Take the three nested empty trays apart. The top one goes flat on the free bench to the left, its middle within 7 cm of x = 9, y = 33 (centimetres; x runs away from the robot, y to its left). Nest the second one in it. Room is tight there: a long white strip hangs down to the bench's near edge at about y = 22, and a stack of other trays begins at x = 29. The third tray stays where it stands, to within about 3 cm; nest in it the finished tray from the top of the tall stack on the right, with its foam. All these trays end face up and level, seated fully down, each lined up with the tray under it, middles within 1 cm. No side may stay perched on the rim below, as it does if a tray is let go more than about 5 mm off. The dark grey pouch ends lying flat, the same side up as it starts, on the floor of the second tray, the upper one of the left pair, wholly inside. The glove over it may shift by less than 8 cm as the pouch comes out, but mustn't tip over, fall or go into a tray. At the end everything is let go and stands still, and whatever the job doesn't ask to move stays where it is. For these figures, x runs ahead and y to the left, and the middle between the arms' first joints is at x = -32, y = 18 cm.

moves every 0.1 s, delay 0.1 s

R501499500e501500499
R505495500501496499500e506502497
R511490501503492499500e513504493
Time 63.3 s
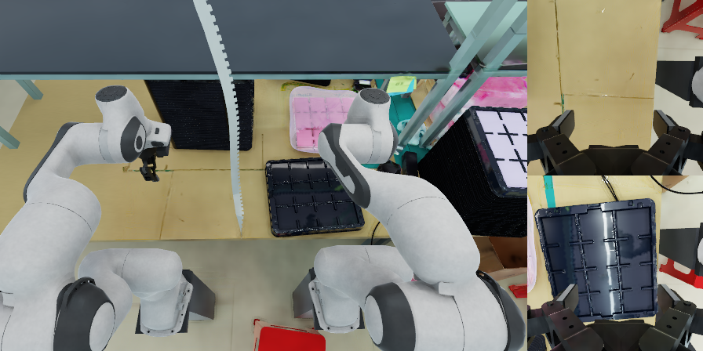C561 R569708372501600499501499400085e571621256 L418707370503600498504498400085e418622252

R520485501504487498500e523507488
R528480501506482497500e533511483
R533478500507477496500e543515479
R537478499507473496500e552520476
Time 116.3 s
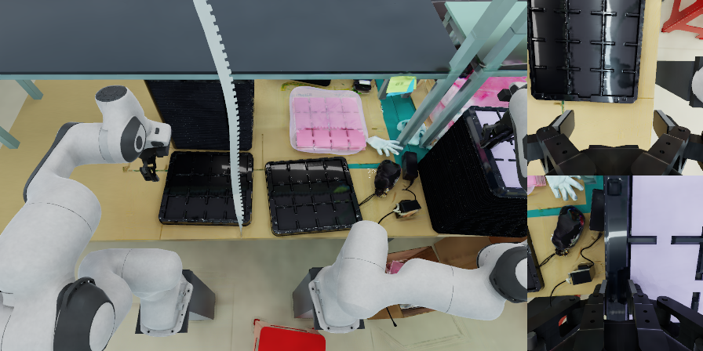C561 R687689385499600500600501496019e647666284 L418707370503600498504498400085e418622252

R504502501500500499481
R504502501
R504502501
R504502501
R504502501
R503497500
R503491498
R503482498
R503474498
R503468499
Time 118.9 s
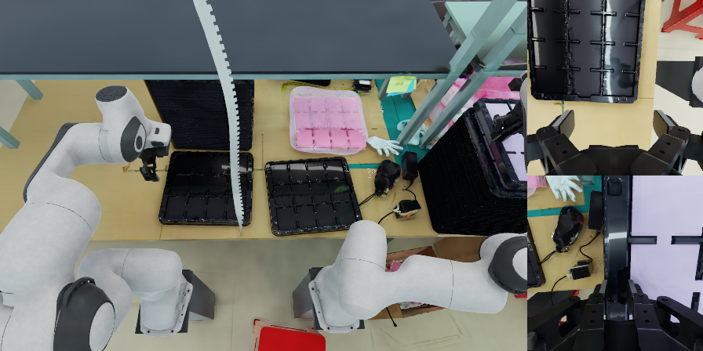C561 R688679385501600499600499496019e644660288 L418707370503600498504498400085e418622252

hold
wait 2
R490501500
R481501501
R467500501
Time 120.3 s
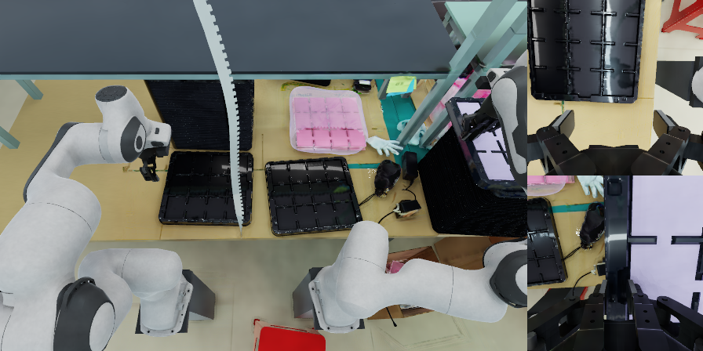C561 R660677384500600498600500498019e643659281 L418707370503600498504498400085e418622252

R449503500503502501490
R449503500503502501490
R450503500503502501490
R450503499502502501490
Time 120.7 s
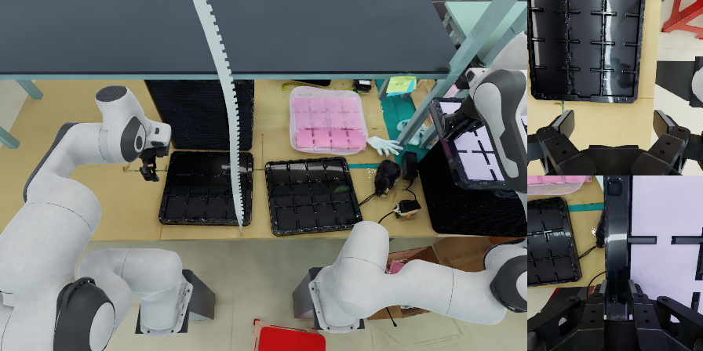C561 R645677384500600498600500498019e643659280 L418707370503600498504498400085e418622252

R449503499502502501490
R450502499502502500490
R450502500503502500490
R449501500503502500490
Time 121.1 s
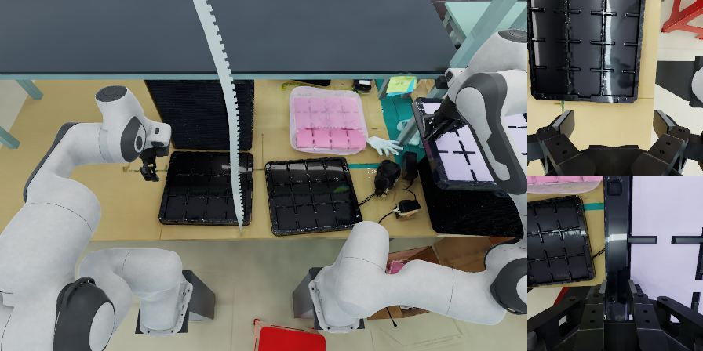C561 R632677384499600498600501498019e643658279 L418707370503600498504498400085e418622252

R450501500502502501490
R449501501
R449500502e499496505
R449500502e498494507
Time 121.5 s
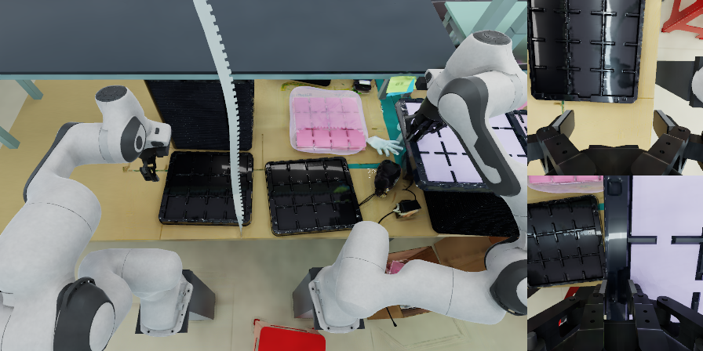C561 R618677383498600499600502498019e642658279 L418707370503600498504498400085e418622252

R449499502
R450499501501503498490
R451498502500503498490
R451500502500503498490
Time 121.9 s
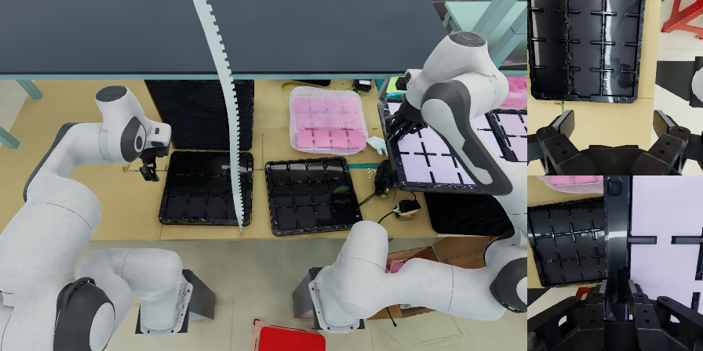C561 R603677383496600500600504498019e642657281 L418707370503600498504498400085e418622252

R451501502500502497490
R452502503500502497490
R452508502500502497490
R453513502500502497490
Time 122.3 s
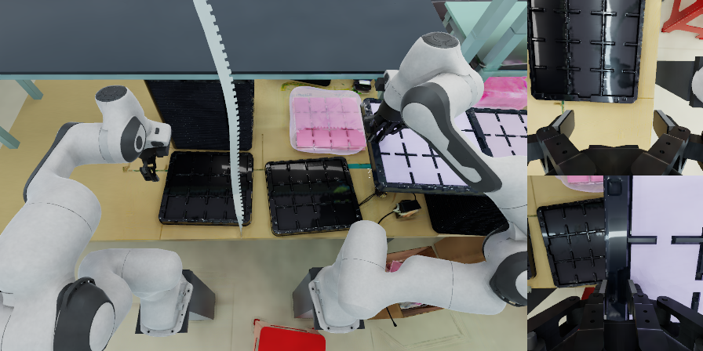C561 R588678382495600500600505499019e641654285 L418707370503600498504498400085e418622252

R455517501500502497490
R458523500
R460528500500501498490
R463532501
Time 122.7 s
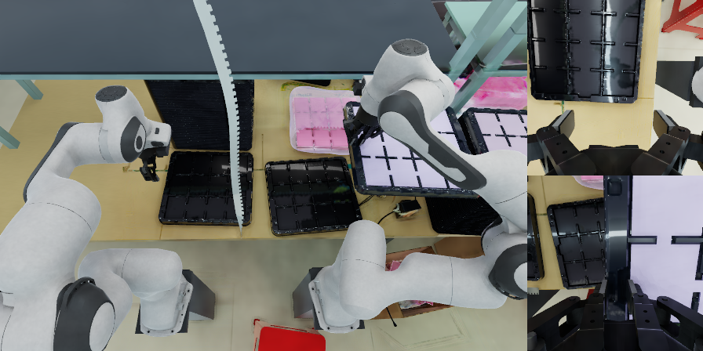C561 R574684382496600500600504499019e640653288 L418707370503600498504498400085e418622252

R465536501499500499490
R467539501
R469539502500500498490
R470540503501500497490
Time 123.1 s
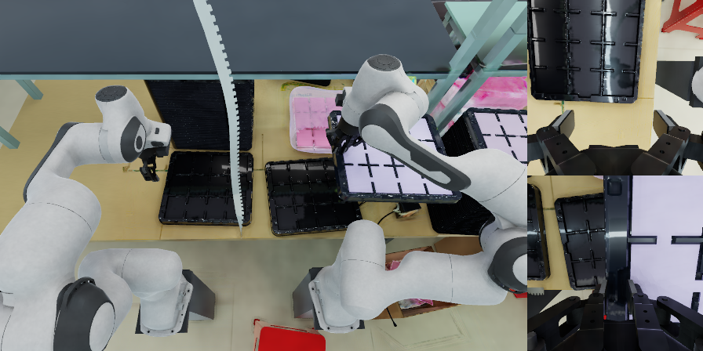C561 R565693381495600498600505501019e640653291 L418707370503600498504498400085e418622252

R471540504502500496490
R473540506503500495490
R473541507503500495490
R473541507503499495490
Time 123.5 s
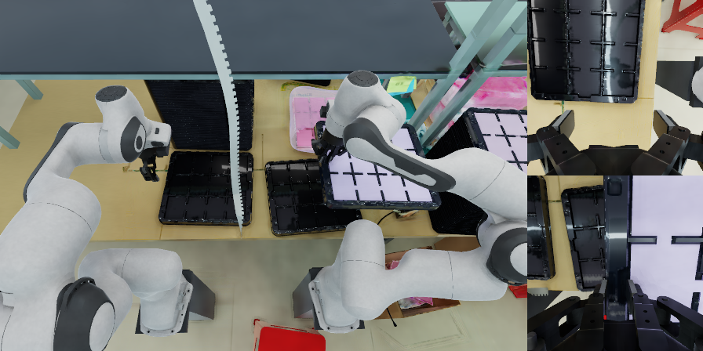C561 R555705379493600496600507502019e640653295 L418707370503600498504498400085e418622252

R473540507503499495490
R473541507504499495490
R473541507504499495490
R473541507504499495490
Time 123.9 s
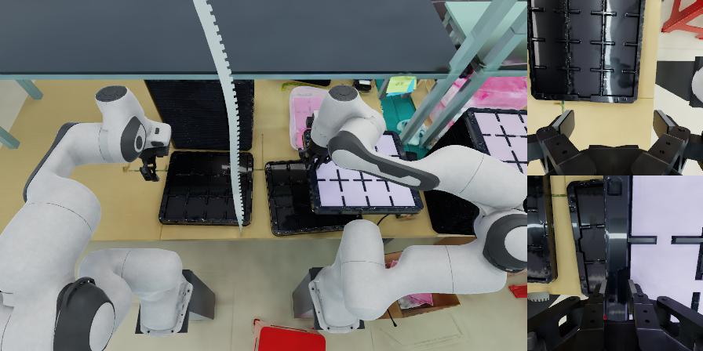C561 R547716379493600496600507505019e639652300 L418707370503600498504498400085e418622252

R473541507504499495490
R472541507504499495490
R473540507504499495490
R472541507504499495490
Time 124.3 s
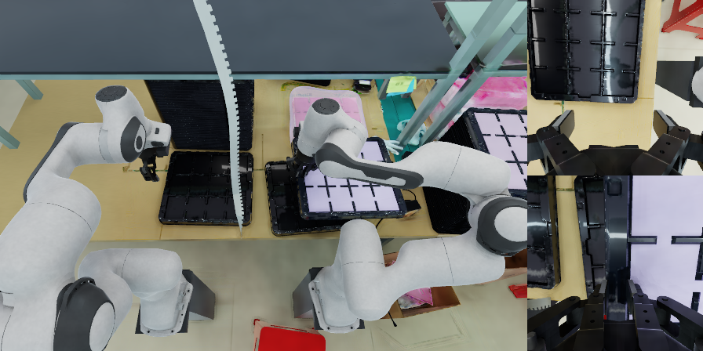C561 R538728378493600496600507506019e636650308 L418707370503600498504498400085e418622252

R472541507504499495490
R472541507504498495490
R473541507505498495490
R473542507505498495490
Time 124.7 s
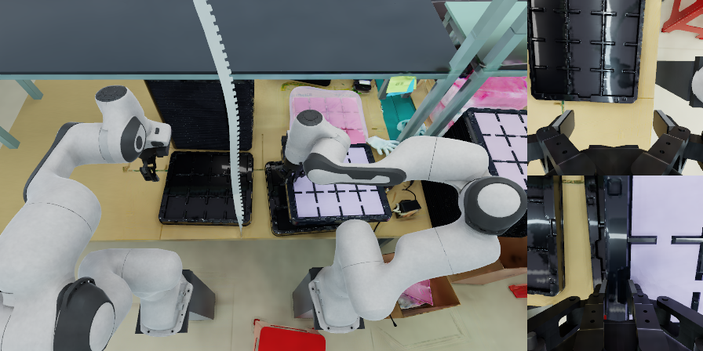C561 R529740377493600495599507508019e631648318 L418707370503600498504498400085e418622252

R474539508505499495490
R476538509505499496490
R477536511505499496490
R479534514505499496490
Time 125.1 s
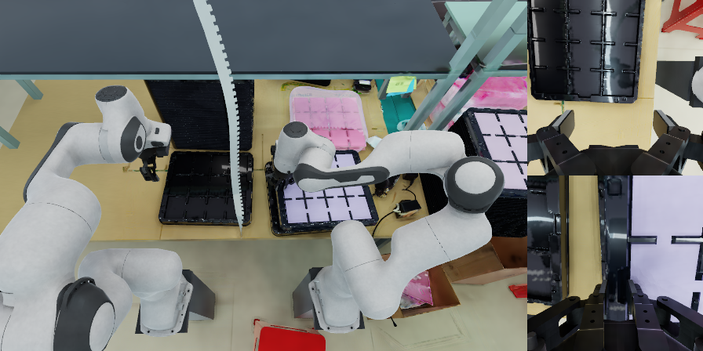C561 R521752376493600495599507510019e624647328 L418707370503600498504498400085e418622252

R482530514505500496490
R485524514506500496490
R489520514506500496490
R493517513506500496490
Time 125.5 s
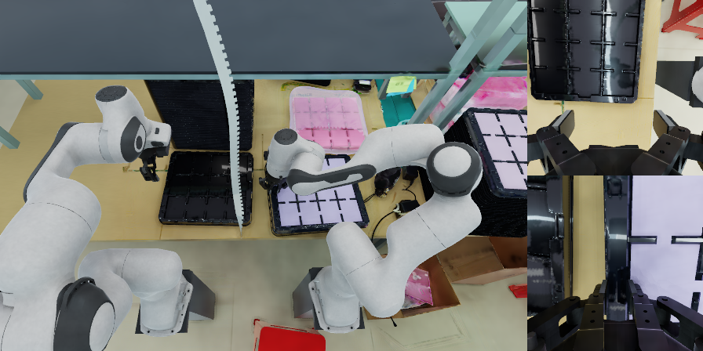C561 R516761377494600494599507510019e618648337 L418707370503600498504498400085e418622252

R496515512506500496490
R497512511506500497490
R498511510506500497490
R499510510505500497490
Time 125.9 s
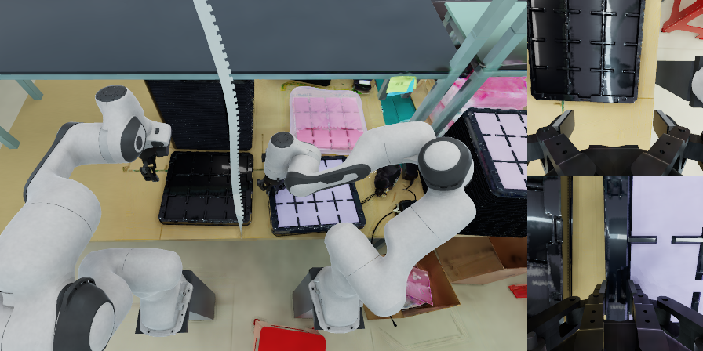C561 R515765377494600495599506510019e615649340 L418707370503600498504498400085e418622252

R499510509505500497490
R499511509505500497490
R498509509505500497490
R498506508505499498490
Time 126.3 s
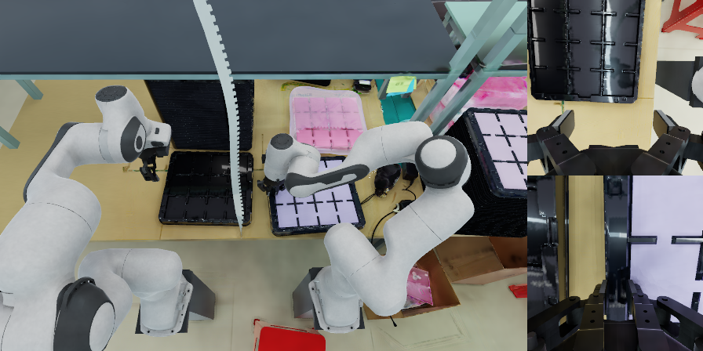C561 R515768378495600495599505510019e615650342 L418707370503600498504498400085e418622252

R498504508505499498490
R498502508505499498490
R498502508505499498490
R498502508505499498490
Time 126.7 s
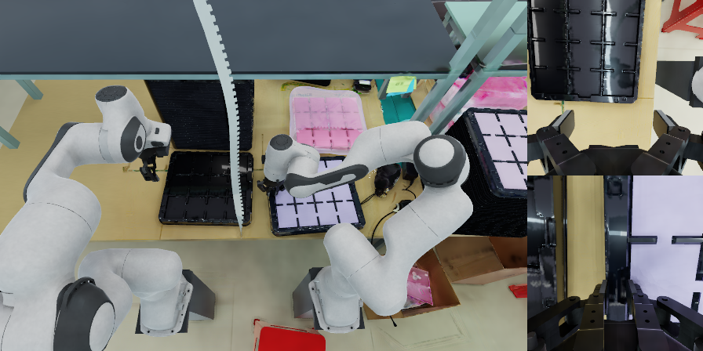C561 R515768378495600496599505510019e614650342 L418707370503600498504498400085e418622252

R498502506504500498490
R499501504503500498490
R500500503
R501499502
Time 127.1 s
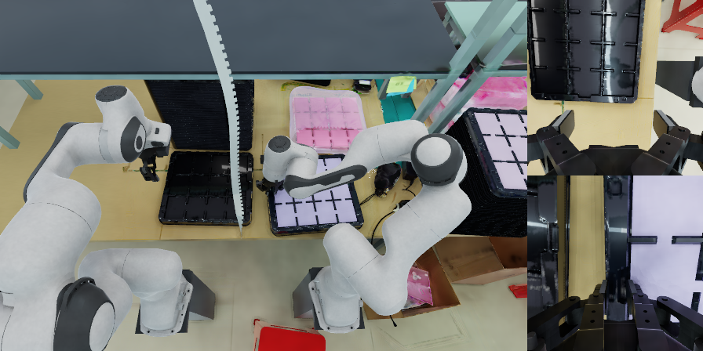C561 R514769379496600498599504510019e613650343 L418707370503600498504498400085e418622252

R502499501
R502499500
hold
hold
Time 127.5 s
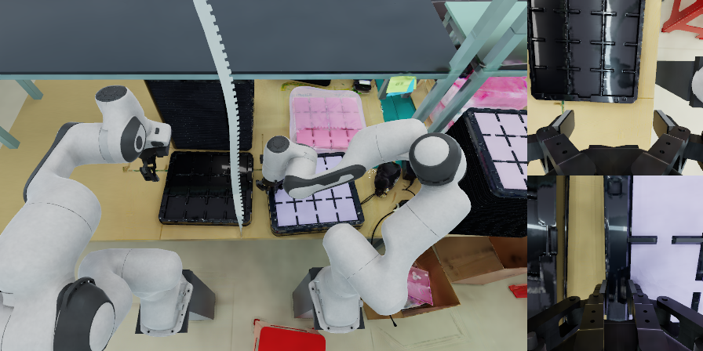C561 R514769380498600500599502511019e611648343 L418707370503600498504498400085e418622252

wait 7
R500500498
R499500498
R499500498
R499500498
R499500498
R499500498
hold
R498503498
R498505497
R497508498
R497511498
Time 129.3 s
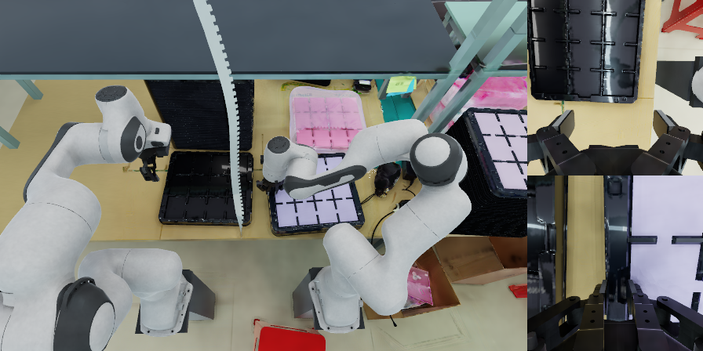C561 R515769379497600499599503511019e612648343 L418707370503600498504498400085e418622252

R497511500
R495513501
R494513501
R493512502
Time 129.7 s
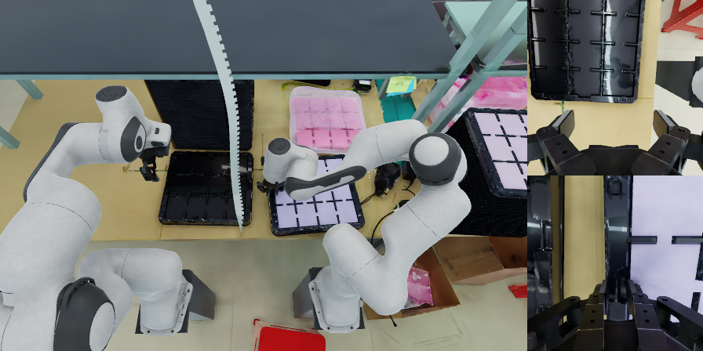C561 R515770378497600499599503510019e612648343 L418707370503600498504498400085e418622252

R494512503
R494512504
R494513505
R494514505
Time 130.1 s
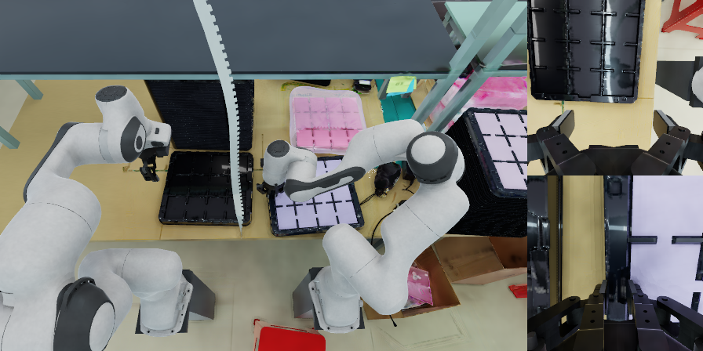C561 R515772378498600499599502510019e611649344 L418707370503600498504498400085e418622252

R494516505
R494517505
R500500500500500500490
hold
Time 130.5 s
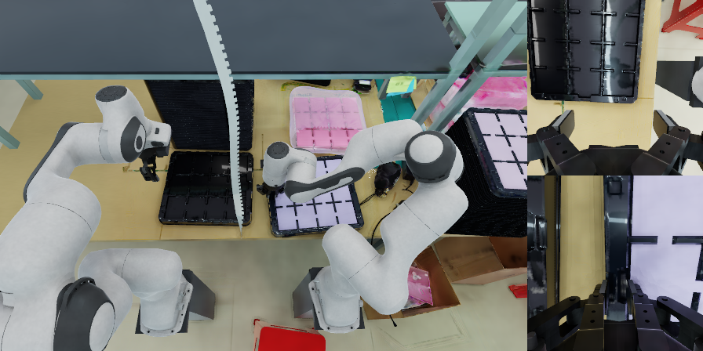C561 R515773378498600500599502511019e610649345 L418707370503600498504498400085e418622252

hold
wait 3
R500501502
R500499504
R500499506
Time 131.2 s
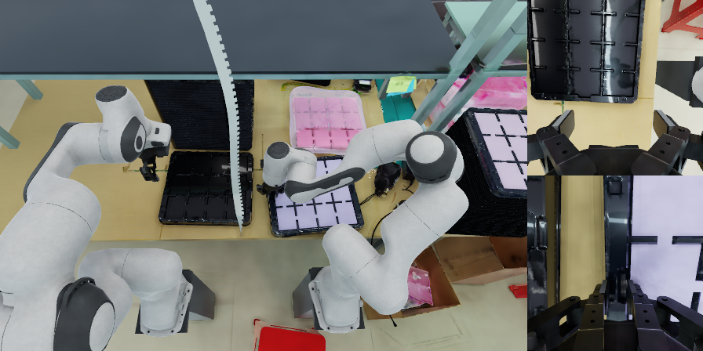C561 R515773378498600500599502511019e611649345 L418707370503600498504498400085e418622252

R499499507
R500499507498500500490
R500499507496500500490
R499502507496500500490
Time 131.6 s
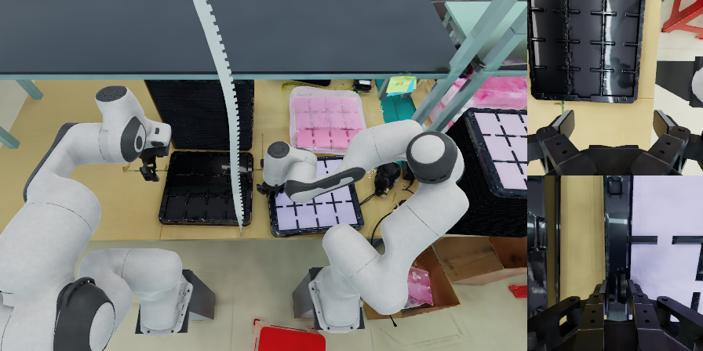C561 R515773378498600500599502510019e611650345 L418707370503600498504498400085e418622252

R499505505496499501490
R498507503496499501490
R499509502497498500490
R498511503497498500490
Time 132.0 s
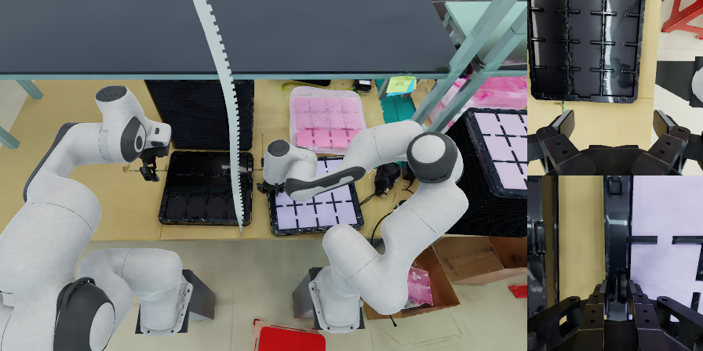C561 R515774379498600498600502510019e612652345 L418707370503600498504498400085e418622252

R498512503497498500490
R498514503
R498517503
R498517503
